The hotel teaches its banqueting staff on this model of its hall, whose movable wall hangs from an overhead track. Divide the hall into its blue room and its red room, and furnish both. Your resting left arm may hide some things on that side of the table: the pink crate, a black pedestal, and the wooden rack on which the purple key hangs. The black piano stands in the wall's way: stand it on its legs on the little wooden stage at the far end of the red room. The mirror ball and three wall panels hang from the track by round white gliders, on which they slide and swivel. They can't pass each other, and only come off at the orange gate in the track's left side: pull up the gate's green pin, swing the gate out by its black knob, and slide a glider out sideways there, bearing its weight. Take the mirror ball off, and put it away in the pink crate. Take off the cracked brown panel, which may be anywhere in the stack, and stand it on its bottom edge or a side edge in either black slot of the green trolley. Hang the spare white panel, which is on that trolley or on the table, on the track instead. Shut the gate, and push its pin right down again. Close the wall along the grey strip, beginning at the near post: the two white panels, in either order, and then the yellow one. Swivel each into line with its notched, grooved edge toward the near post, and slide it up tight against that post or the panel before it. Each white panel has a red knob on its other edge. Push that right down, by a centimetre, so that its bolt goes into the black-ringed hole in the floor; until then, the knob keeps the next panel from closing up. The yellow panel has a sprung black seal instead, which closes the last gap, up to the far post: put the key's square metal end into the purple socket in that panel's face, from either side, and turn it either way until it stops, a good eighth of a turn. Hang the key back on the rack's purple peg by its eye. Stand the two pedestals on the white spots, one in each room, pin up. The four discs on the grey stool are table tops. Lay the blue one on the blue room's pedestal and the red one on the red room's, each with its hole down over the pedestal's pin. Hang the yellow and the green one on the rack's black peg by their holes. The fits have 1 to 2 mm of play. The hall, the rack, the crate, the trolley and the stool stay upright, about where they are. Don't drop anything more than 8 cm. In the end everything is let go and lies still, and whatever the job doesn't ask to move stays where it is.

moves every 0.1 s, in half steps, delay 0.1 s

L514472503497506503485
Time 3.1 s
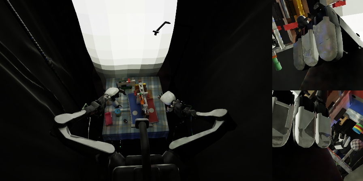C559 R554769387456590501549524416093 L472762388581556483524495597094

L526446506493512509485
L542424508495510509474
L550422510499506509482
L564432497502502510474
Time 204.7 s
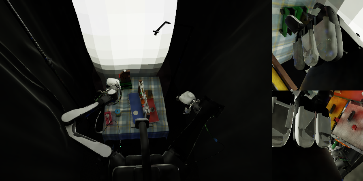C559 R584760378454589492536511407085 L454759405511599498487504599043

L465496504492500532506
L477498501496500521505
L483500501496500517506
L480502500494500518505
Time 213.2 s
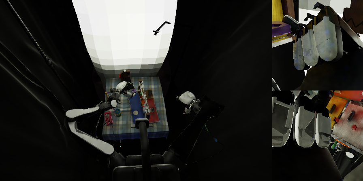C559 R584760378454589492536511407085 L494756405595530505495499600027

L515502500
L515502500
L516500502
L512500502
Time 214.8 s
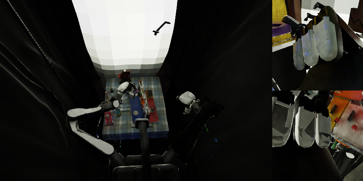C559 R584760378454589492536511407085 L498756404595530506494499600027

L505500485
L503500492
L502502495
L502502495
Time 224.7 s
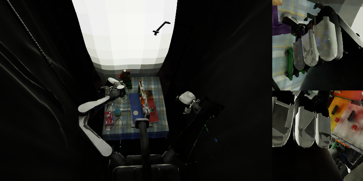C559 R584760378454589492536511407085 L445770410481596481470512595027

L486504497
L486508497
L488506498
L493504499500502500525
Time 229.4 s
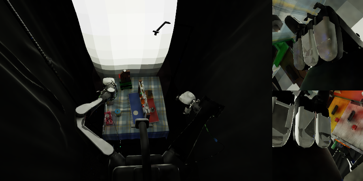C559 R584760378454589492536511407085 L446783425526596508470500596042

L501516502
L504518500
L504514500
L503508501500500500460
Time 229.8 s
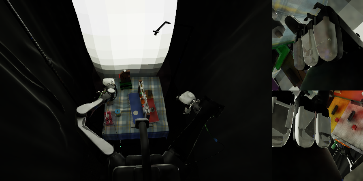C559 R584760378454589492536511407085 L446785425525596508470500595042

L501502502500500500460
L500500500500500500469
L500500500500500500485
L498500501500500500485
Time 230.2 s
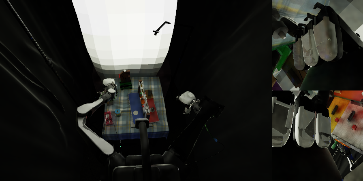C559 R584760378454589492536511407085 L446786425526596508470500595018

L500500500500500500485
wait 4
L504476500
L508452499
L536446493502504499490
L556450489504506500490
L561464485502506499490
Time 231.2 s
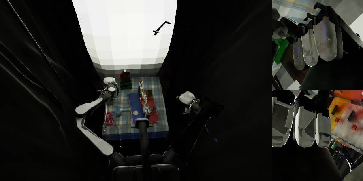C559 R584760378454589492536511407085 L449778424523597508471499596018

L569476473501506497490
L571480464502506499490
L567486459500506500490
L563496448500506500490
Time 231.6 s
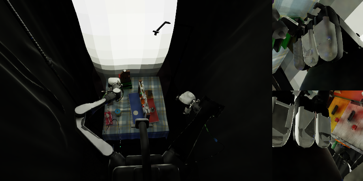C559 R584760378454589492536511407085 L459775419524597508473499596018

L554504438
L547510435500506500490
L546512433498506501490
L544510434
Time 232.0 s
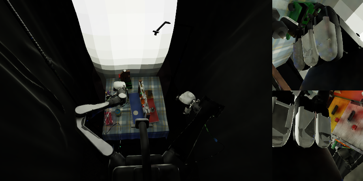C559 R584760378454589492536511407085 L470775409525597508476498597018

L545508436500504500490
L548508434499506498490
L553510430499508498490
L550508433500506500490
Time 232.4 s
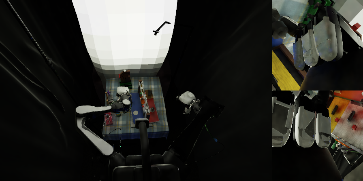C559 R584760378454589492536511407085 L478777397525597508478498597018

L547510431500506500490
L546510429499506498490
L544512429499506498490
L545506438
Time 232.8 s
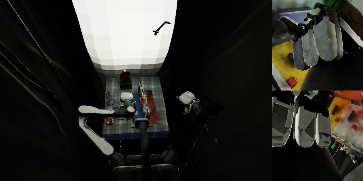C559 R584760378454589492536511407085 L484778386525596508479498598018

L546502448
L545500457499506498490
L538500467
L530500472
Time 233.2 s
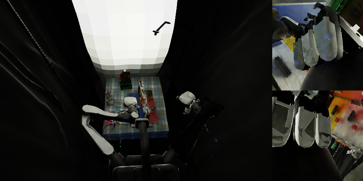C559 R584760378454589492536511407085 L491779378525596507481498598018

L525496481
L522494486
L521494489
L520494492
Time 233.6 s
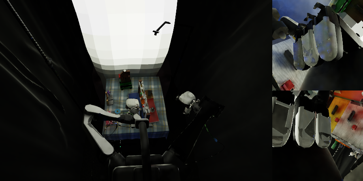C559 R584760378454589492536511407085 L494779374525597506482499598018

L521494493
L520494492
L515494494
L509496496
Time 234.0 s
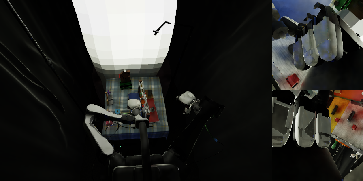C559 R584760378454589492536511407085 L497778373526597506482499598018

L504496500
hold
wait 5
L498508501
L498516501499500503490
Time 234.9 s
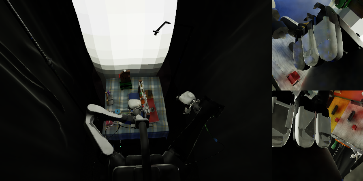C559 R584760378454589492536511407085 L498778373526596506482498598018

L498518501
L497518499
L497518499
L500514500
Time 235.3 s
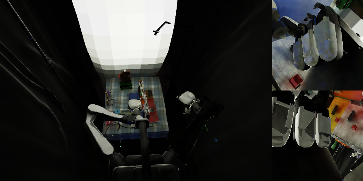C559 R584760378454589492536511407085 L498780373525597506482498598018

L500514500
L500516500
L499514498
L497508499
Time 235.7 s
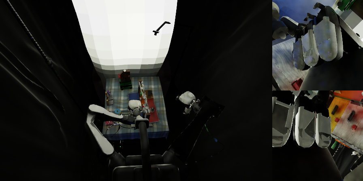C559 R584760378454589492536511407085 L498782373525597506482498598018

hold
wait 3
L500502500500500500525
L500502500500500500525
L491480499500500500519
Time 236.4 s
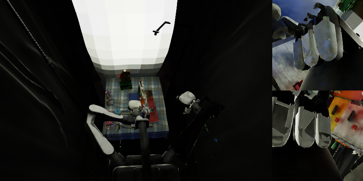C559 R584760378454589492536511407086 L498783373525597506482498598022

L484458498500500500512
L472446496501500497509
L468444501505498496507
L445464493503494492514
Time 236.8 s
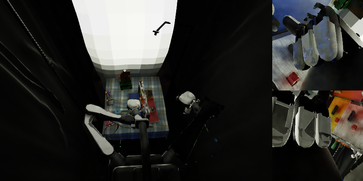C559 R584760378454589492536511407086 L495777372526596506483498599033

L428482489504490488513
L428492489504490490511
L422494489501490493515
L420488490502492490513
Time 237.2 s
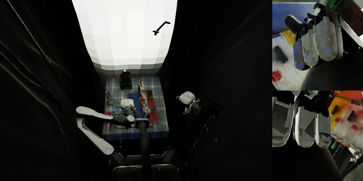C559 R584760378454589492536511407086 L485773371533594510477497597042

L425486492502494490510
L422486489500492496513
L433486489497494499512
L443486489497496499510
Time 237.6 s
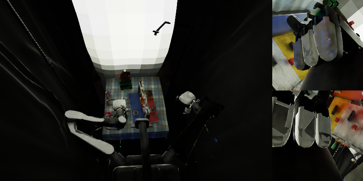C559 R584760378454589492536511407086 L474771370539591512474498596052

L453488491497496499507
L465492493498496501505
L473496492500496500507
L481500491500498500507
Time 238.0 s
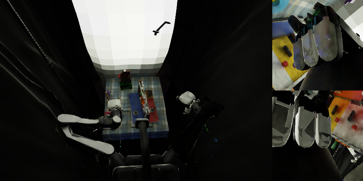C559 R584760378454589492536511407086 L466769369539591513471499596057

L484504487498500501506
L485502489500500500505
L485502489
L482504488
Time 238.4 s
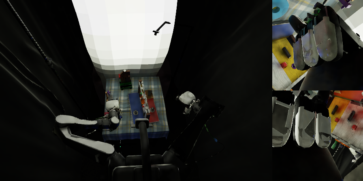C559 R584760378454589492536511407086 L463769367540591513471499596059

L487502490
L493502494
hold
hold
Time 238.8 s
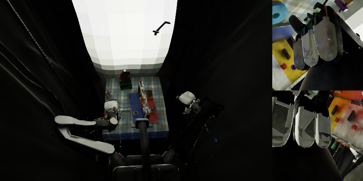C559 R584760378454589492536511407086 L461769366539591513471499596060

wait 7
L500506515500498500500
L500512526
L499514533
L499514529
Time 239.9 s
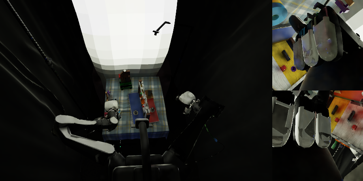C559 R584760378454589492536511407086 L461771368539591513471499596060

L498510522
L501510513
L501512508
L502516506
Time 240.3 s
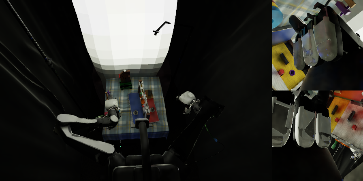C559 R584760378454589492536511407086 L461773371539591513471500596060

L502518504
L501518502
L501512502
L499506503498500501461
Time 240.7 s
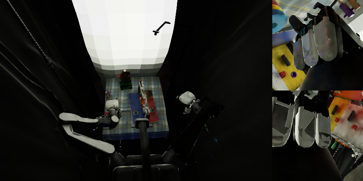C559 R584760378454589492536511407086 L462775372540591512471500596060

L497502503500500500461
L498500505500498500472
L497500503500498500485
L497498503501498502485
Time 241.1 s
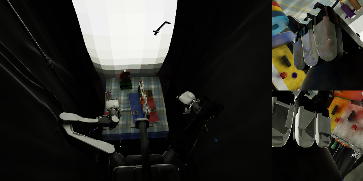C559 R584760378454589492536511407086 L462776372540591512471500596041

L497500503501500502485
hold
hold
hold
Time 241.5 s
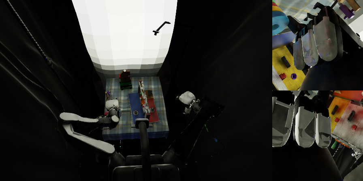C559 R584760378454589492536511407086 L462776372539591512471500596041

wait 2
L506478500
L512456497
L542462502503504497490
L568482506503506497490
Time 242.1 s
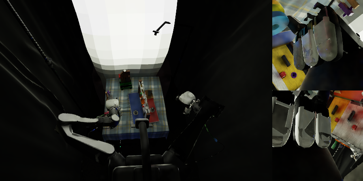C559 R584760378454589492536511407086 L462773372538592511470500595041

L569500504501506497490
L581502501500510496490
L581500501499510498490
L581500503499508498490
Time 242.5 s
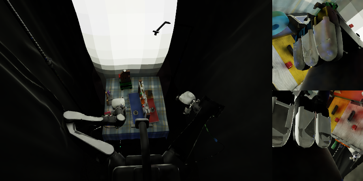C559 R584760378454589492536511407086 L474771373539592511474500597041

L583500502501508497490
L574498500501508497490
L563498500499508498490
L551498498500506500490
